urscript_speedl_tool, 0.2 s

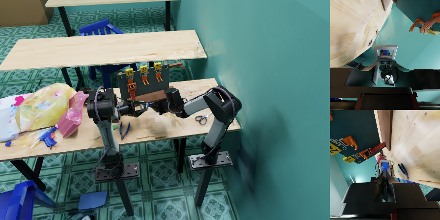R -73 844 855, -59 47 66, 10 85 -52, 4. L -115 850 851, 79 23 56, -12 -84 53, 38. Camera 974, 0 72 70, 100 0 0

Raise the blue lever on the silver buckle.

speedl(in_tool([-0.001, 0.001, 0.001, 0.00, 0.00, 0.00]), a=5) # right
rq_move(244) # right
speedl(in_tool([0.002, -0.004, -0.001, 0.01, 0.02, 0.00]), a=5) # left
rq_move(184) # left
